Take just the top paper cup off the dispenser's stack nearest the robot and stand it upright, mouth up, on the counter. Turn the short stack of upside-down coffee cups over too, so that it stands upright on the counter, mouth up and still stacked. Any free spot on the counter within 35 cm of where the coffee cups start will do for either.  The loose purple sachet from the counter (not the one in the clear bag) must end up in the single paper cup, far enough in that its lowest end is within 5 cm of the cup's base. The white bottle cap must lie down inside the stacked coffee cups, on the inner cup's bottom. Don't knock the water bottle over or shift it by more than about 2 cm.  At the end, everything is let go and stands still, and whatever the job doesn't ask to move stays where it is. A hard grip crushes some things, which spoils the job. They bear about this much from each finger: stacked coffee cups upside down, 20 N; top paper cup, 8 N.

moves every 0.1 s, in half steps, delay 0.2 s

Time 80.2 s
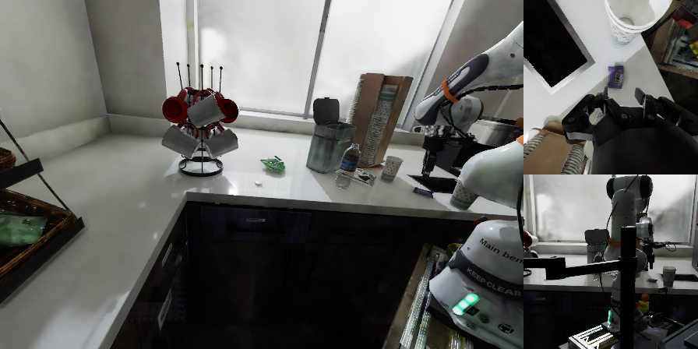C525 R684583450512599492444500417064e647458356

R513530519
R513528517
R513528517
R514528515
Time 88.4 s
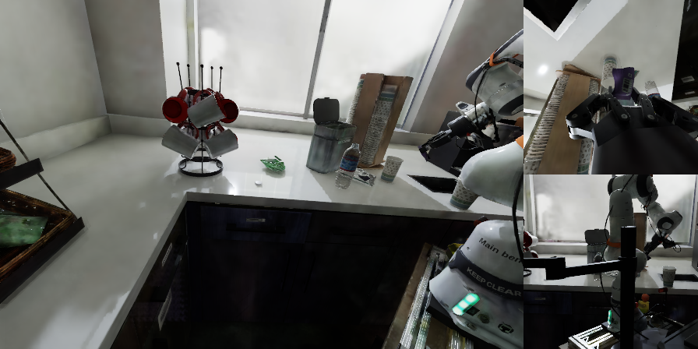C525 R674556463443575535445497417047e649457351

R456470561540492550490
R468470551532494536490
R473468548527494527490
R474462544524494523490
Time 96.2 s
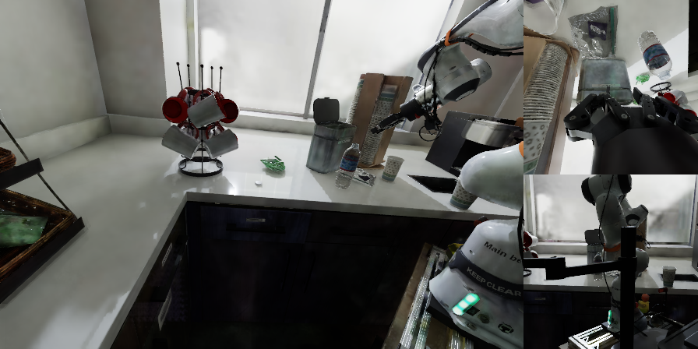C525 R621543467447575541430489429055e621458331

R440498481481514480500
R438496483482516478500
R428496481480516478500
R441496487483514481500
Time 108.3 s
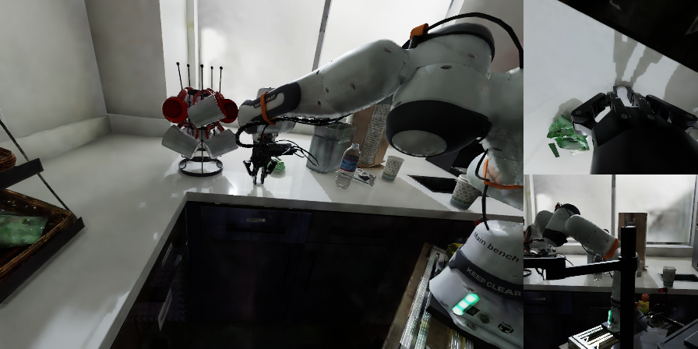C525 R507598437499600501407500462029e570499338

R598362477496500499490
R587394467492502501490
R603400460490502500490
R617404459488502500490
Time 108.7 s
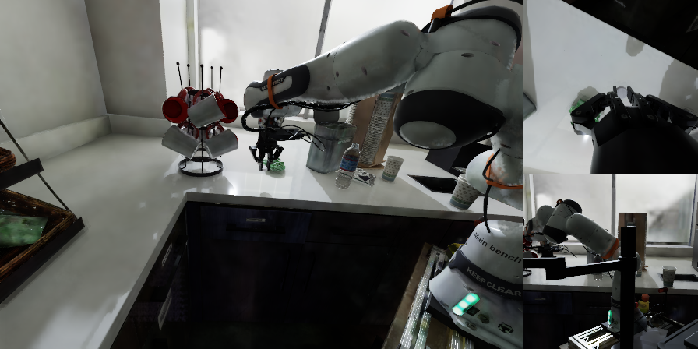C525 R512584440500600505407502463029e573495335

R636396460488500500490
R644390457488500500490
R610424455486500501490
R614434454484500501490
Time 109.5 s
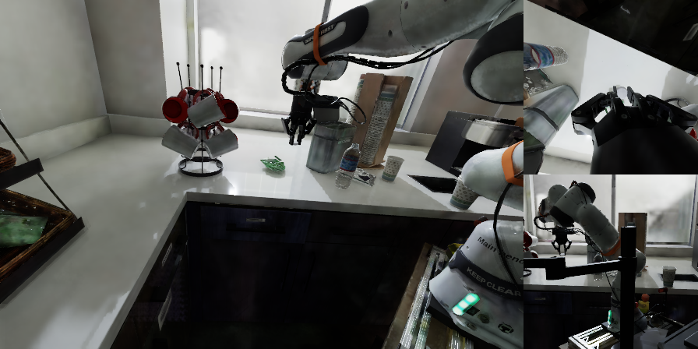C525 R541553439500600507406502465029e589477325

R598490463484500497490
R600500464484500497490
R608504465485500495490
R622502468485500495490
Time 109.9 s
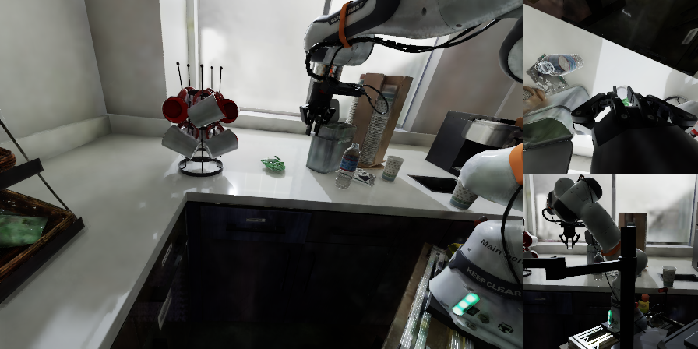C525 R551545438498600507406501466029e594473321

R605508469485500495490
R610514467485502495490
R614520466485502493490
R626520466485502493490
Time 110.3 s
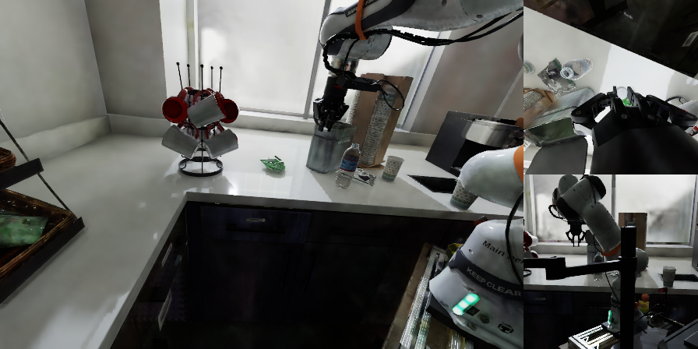C525 R562541438497600506406499467029e598471318

R610524465485502493490e530484489
R614530464485502493490e528486489
R617536463485500493490
R629538463483500493490
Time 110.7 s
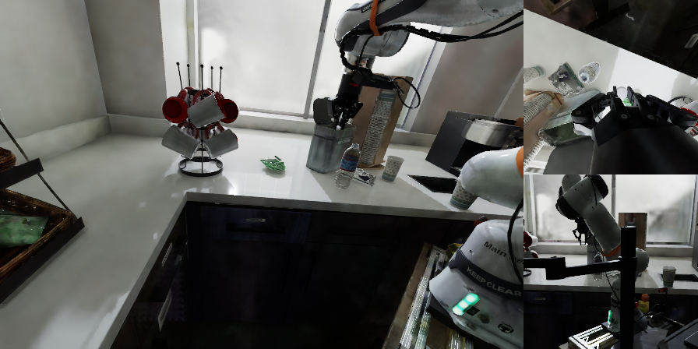C525 R574538438497600506405499468029e600470316

R610540463483500493490
R611542461483502493490
R615544460483502493490
R626546458483502493490
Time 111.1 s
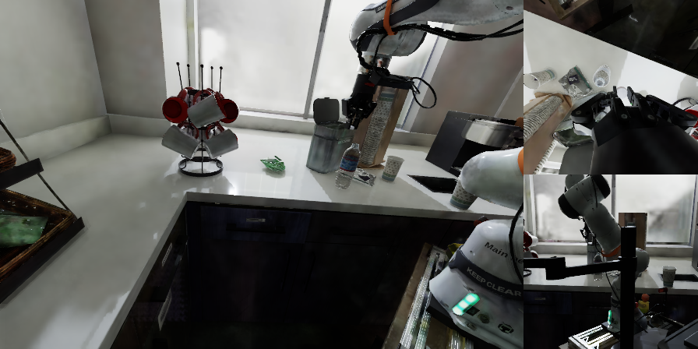C525 R587537439497600507405499469029e602470314

R608546457483500493490
R608548457483500495490
R612548458483500495490
R622548457483502495490
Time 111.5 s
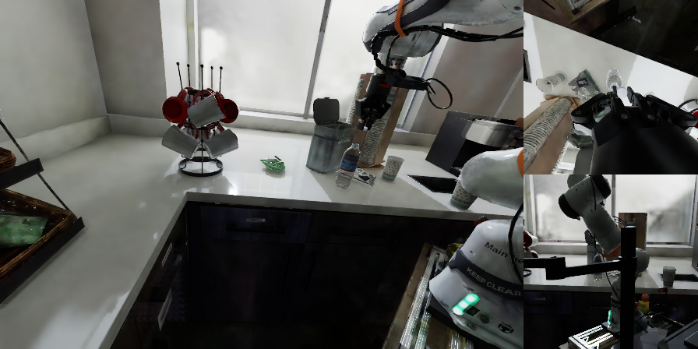C525 R598536438498600507405500470029e602470313

R605550458483502495490
R607552461483502495490
R611552461483500495490e523484510
R623552462483502495490e524482515
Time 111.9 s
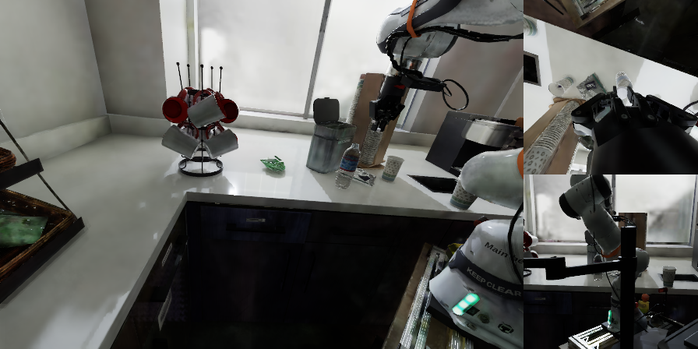C525 R611536437498600507404500471029e603469312

R604552464484500497490
R604554466484500497490
R608558467482500497490
R618560467482500497490
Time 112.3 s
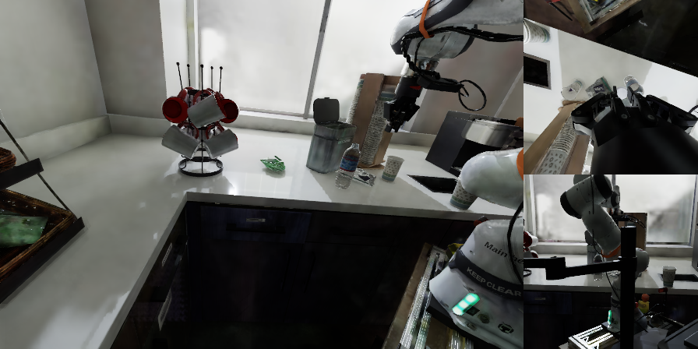C525 R623535437499600507404501472029e604469313

R600560467482500499490
R599562469482500499490
R602564468482500499490
R612566468482500501490
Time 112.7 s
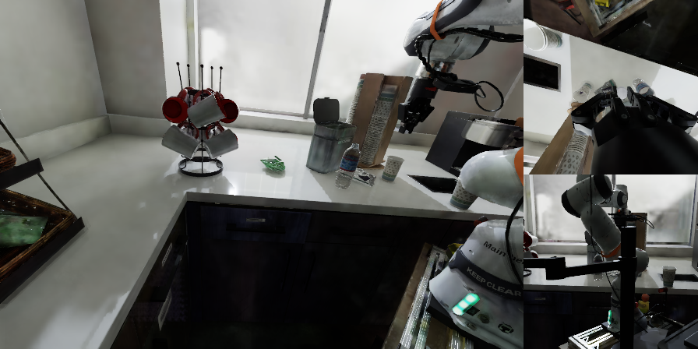C525 R636535436500600508404502473029e605468315

R593566468482500501490
R595570469479500502490
R597572469479498502490
R605574469479498502490
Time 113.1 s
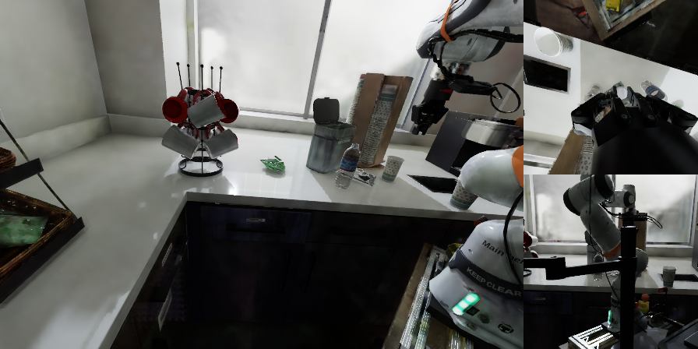C525 R647535436501600508403503475029e606467317

R587572469481498503490
R589576468481498503490
R591578468481498503490
R600580466481498503490
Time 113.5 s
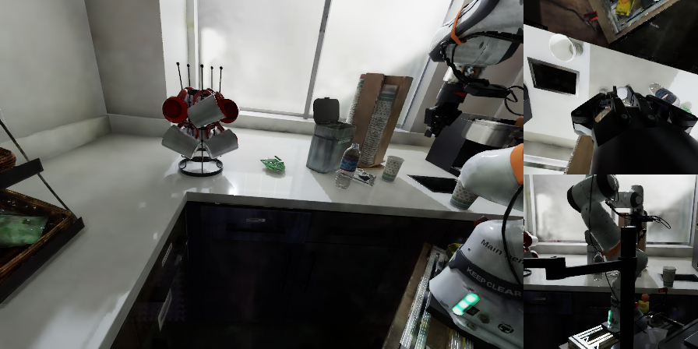C525 R660536436502600508403503476029e608464321

R581578466479498504490e559470543
R583582467479498506490e565468546
R585584469480498507490
R595586471480496507490
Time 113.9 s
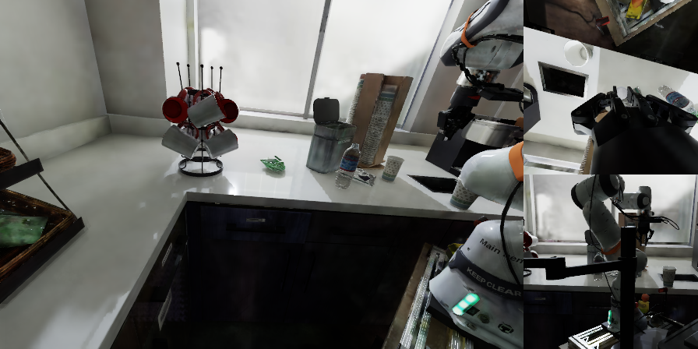C525 R674537435503600508403504478029e612462325

R576582473480496507490
R576584473480496507490
R578586474480496507490
R588588474480496507490
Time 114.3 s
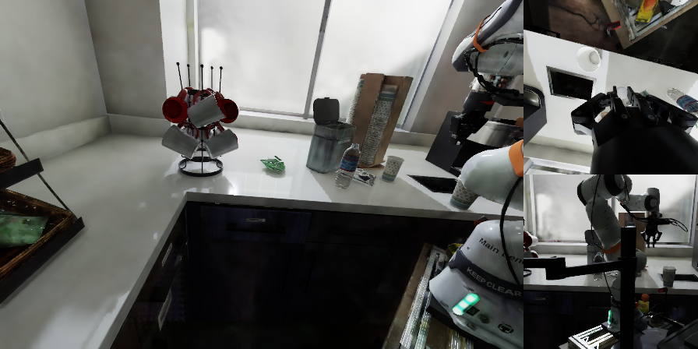C525 R686540434503600508402505479029e617460329

R570586472480496509490
R572588475480496509490
R572590475480496509490
R572592475480494509490
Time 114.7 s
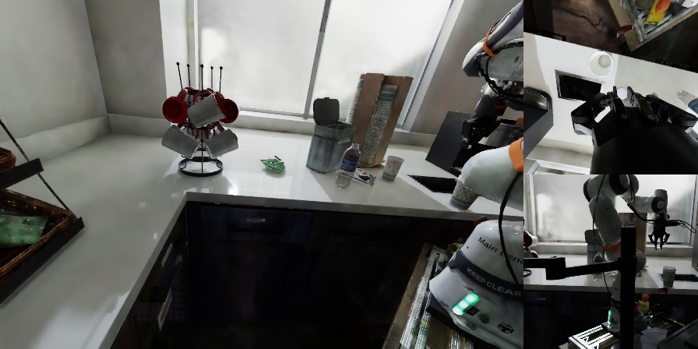C525 R698542434504600508402505480029e623458334

R566592475480494509490
R549598477480494511490
R533604478482494511490
R518604477482494509490
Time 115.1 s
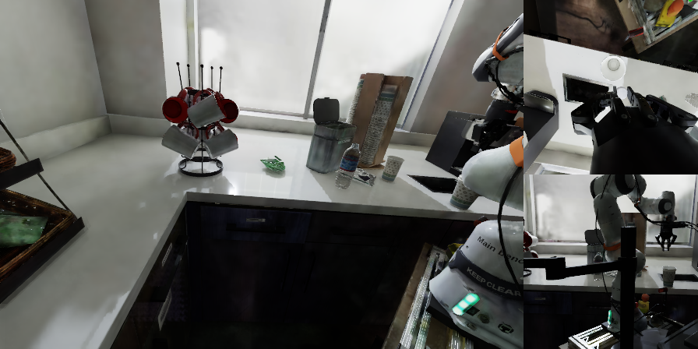C525 R709544434504600508402506481029e629456338

R511602476482494509490
R507598473482492509490
R503596470482492509490
R502594470482492509490
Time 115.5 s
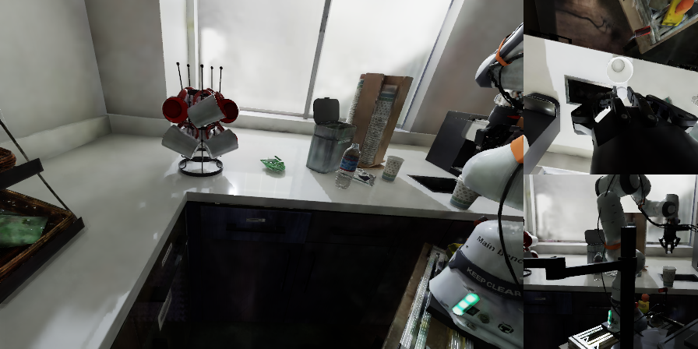C525 R712548435504600508402505482029e633456341

R502594470480494509490
R500594469480494509490
R496590469482494509490
R491586470482494509490
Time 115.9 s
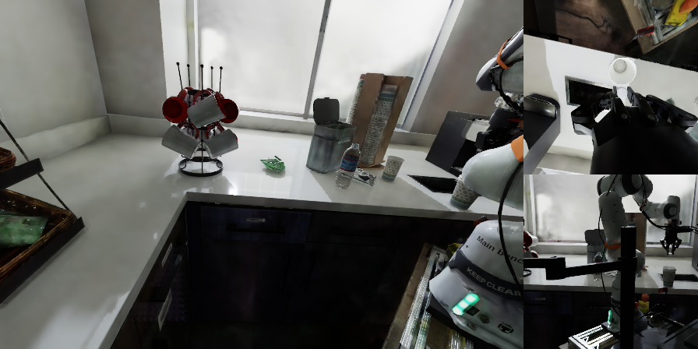C525 R715551434504600507402505481029e635456342

R489582470482494509490
R487580469482492507490
R487578469482492507490
R485578469482492509490
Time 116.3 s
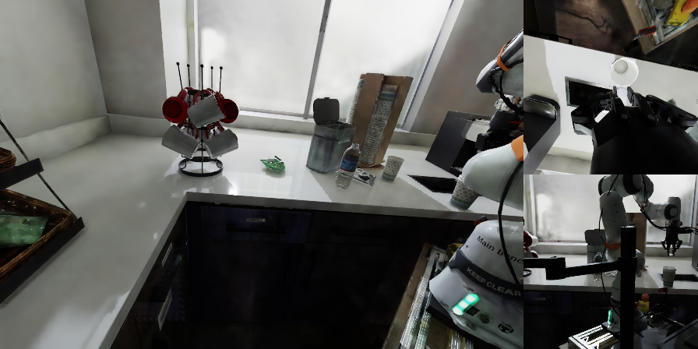C525 R715551435503600508402505482029e636456342

R485572473484494509490
R487552483489496506490
R491528492493498503490
R494506499
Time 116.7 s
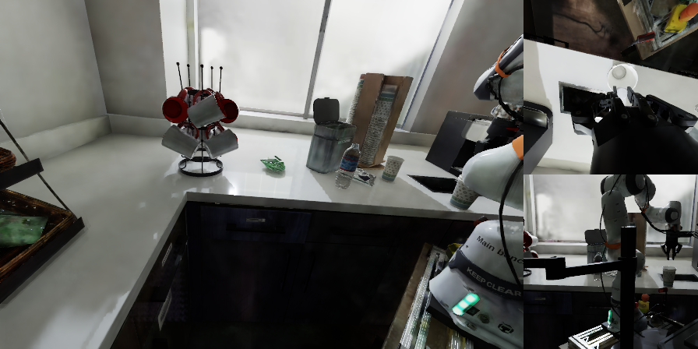C525 R714561431500600500402500479029e639455344

R498494502
R500490502
R500490500
R500490498
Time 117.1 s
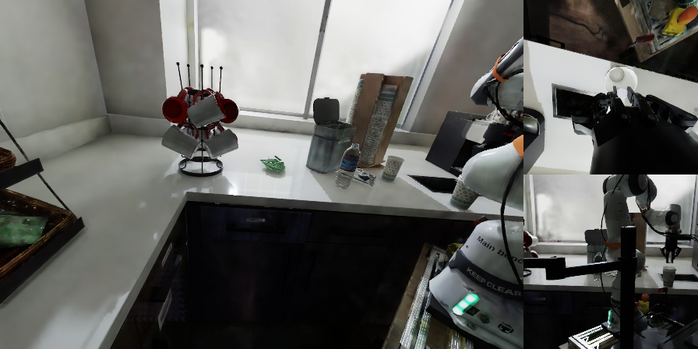C525 R714563431499600499403499478029e640456345

R500492498
R500494498
hold
hold
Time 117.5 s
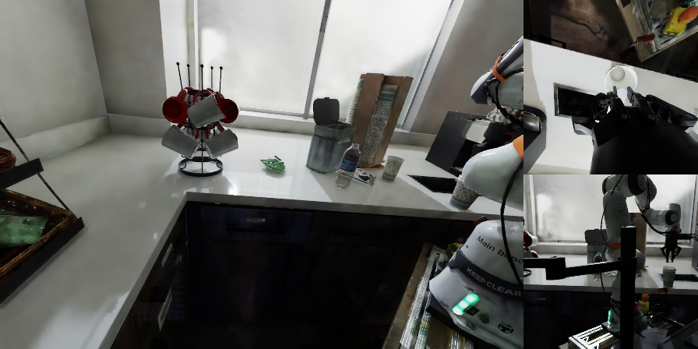C525 R714561431500600500403500478029e640456345

R499502496
R499502496
R499502496
R499502496
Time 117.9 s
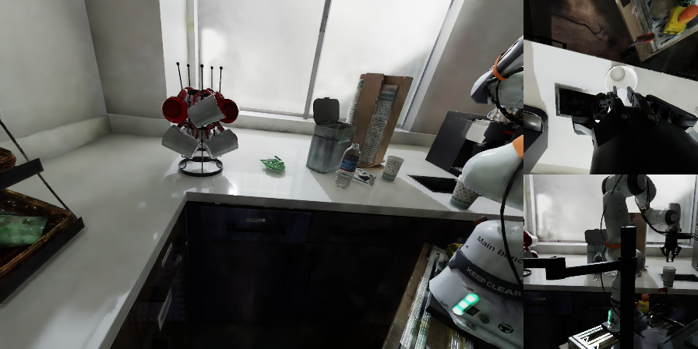C525 R714561431500600500402500479029e640455345

R498502498
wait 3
R499524494
R500546488
R502564488
R505568493
R508556501
R509548506
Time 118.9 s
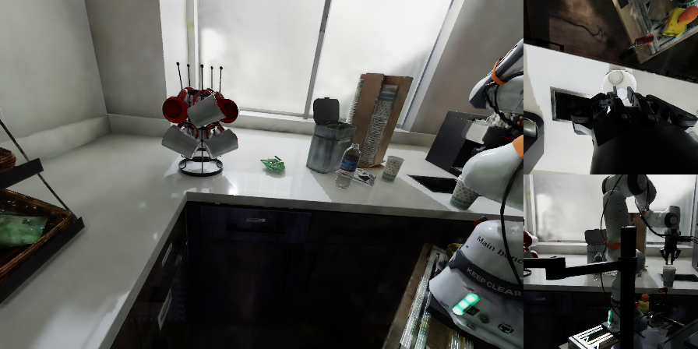C525 R713566428500600498402499479029e640456345

R508540510
R508536512
R508534512
R508530512
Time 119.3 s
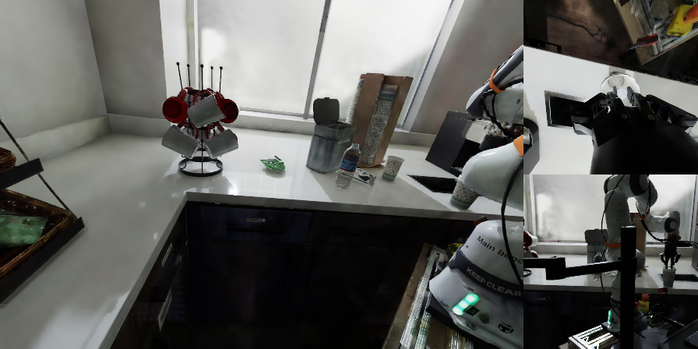C525 R713573427499600498402499479029e642456346

R508528514
R508528514
R506528513
R506524513
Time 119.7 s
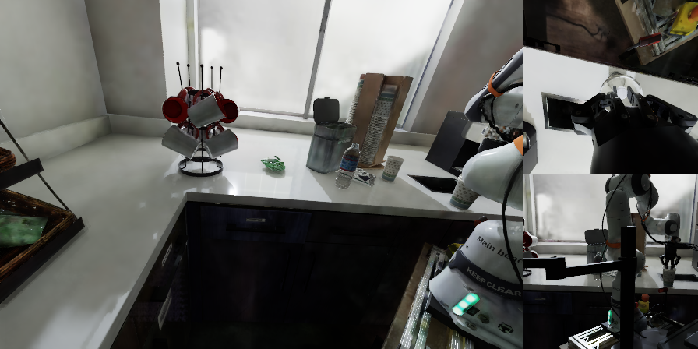C525 R713576427499600498402499479029e644456347

R506518513502498498514
R506512513502498498505
R506510513504500499505
R506508513
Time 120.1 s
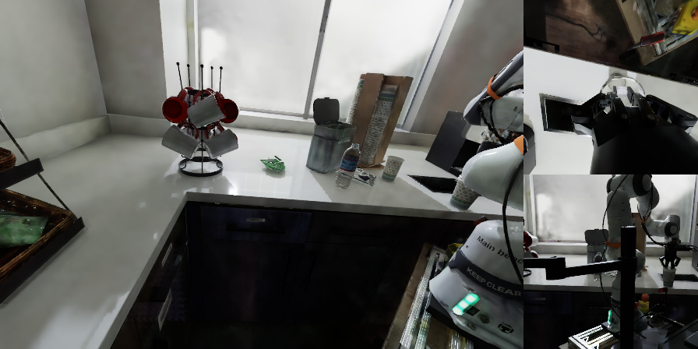C525 R713578427499600498402499479036e645456348

R504508513
R502508511
R501506508
R499504506
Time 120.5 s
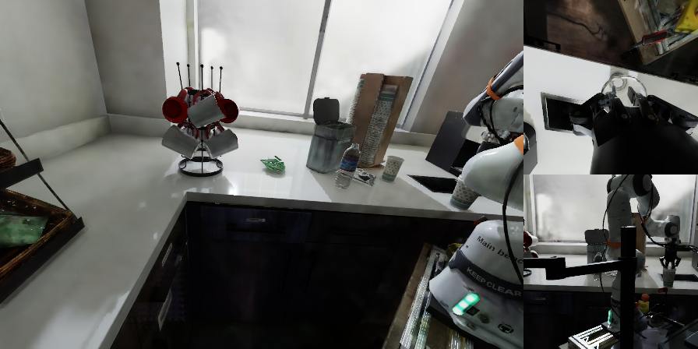C525 R714579428500600499402500479033e645456348

hold
hold
hold
hold
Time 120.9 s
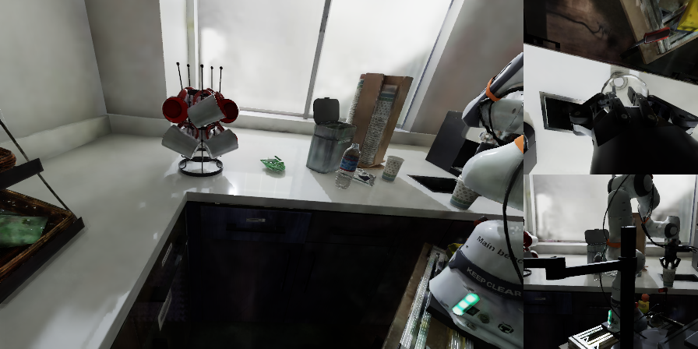C525 R714580429500600500402500478033e646456349

hold
hold
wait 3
R500466502
R500434500
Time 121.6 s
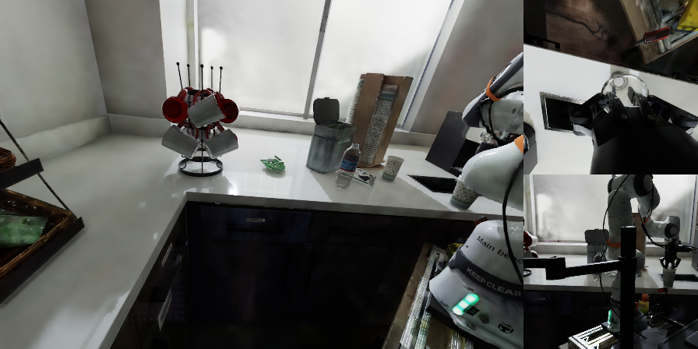C525 R714580429500600500402500479033e646456348

R492404499498498500540
R485386495498498502540
R464376497498498502540
R447374500498496502540
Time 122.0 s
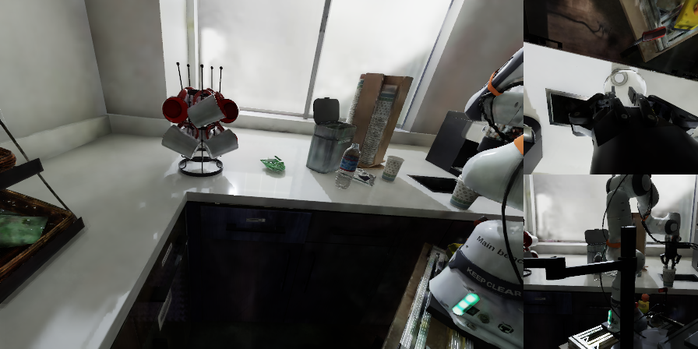C525 R714572430500600501402500480040e643456347

R432374506498496502534
R423374508498496502525
R443410502498498500516
R464446495498500500506
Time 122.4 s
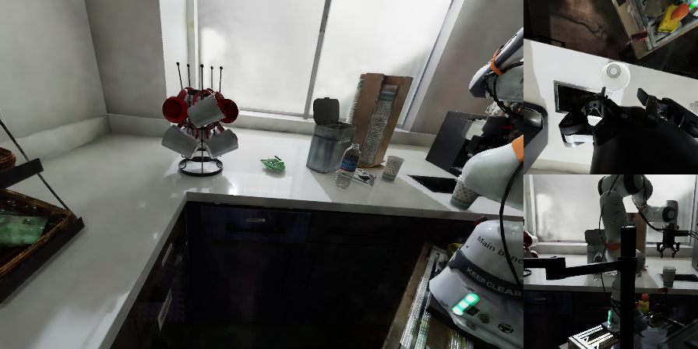C525 R707552433500600501402500479082e634456342

R481480490
R490496488
R492502490495500505500
R494502491
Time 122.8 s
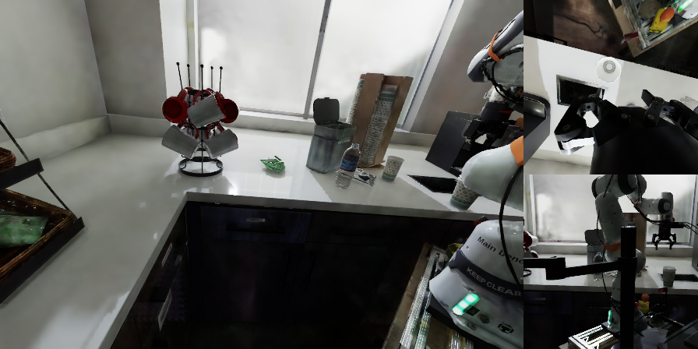C525 R703545433502600501402502478089e629456339

R495500493
hold
hold
hold
